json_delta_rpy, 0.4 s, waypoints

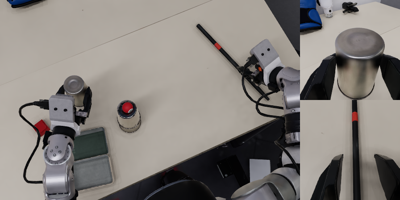R 306 -363 51, 72 19 -67, 24 -97 -2, 40. L 394 73 151, 82 -51 -27, -53 -85 -1, 52. Camera 81 29 939, 26 -12 -96, -43 -90 0

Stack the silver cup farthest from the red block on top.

{"right": {"position": {"x": 0.3, "y": 0.0, "z": 0.1}, "grip": 0.48}, "left": {"position": {"x": -65.4, "y": -80.2, "z": 74.3}, "rotation": {"roll": -0.9, "pitch": 0.6, "yaw": -30.9}, "grip": 0.13}}
